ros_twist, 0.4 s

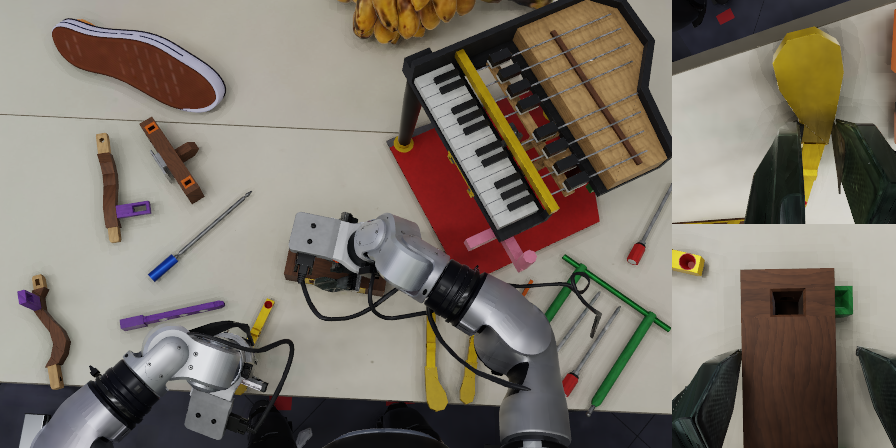R 329 51 39, 12 49 -86, 98 -20 2, 65. L 195 163 17, 12 -4 -99, 35 94 0, 16. Camera 87 38 933, 31 0 -95, -2 -100 0

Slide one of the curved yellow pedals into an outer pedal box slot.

right_twist: {linear: {x: -0.059, y: -0.075, z: 0.044}, angular: {x: 0.02, y: 0.00, z: 0.00}}
right_gripper: {position: 0.065}
left_twist: {linear: {x: -0.012, y: -0.051, z: 0.069}, angular: {x: -0.16, y: -0.03, z: 0.08}}
left_gripper: {position: 0.000}
